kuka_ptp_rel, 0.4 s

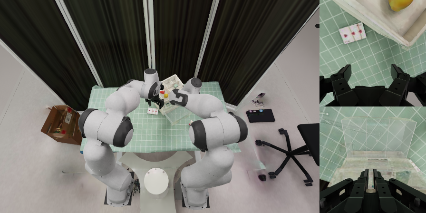R joints 8 5 1 -136 19 156 92, 559 -151 184, 25 18 -95, -58 81 0, 10. L joints -27 8 5 -123 -9 125 -39, 487 35 200, -13 -7 -99, -37 -92 11, 72. Camera -153 -15 1265, 51 1 -86, 3 -100 0

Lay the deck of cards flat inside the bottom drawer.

R: PTP_REL {A1 0.30, A2 1.21, A3 0.06, A4 1.56, A5 -0.55, A6 -0.27, A7 0.88}
R: GRIP(10.2)
L: PTP_REL {A1 0.46, A2 3.27, A3 1.50, A4 -0.01, A5 -2.01, A6 2.00, A7 -13.08}
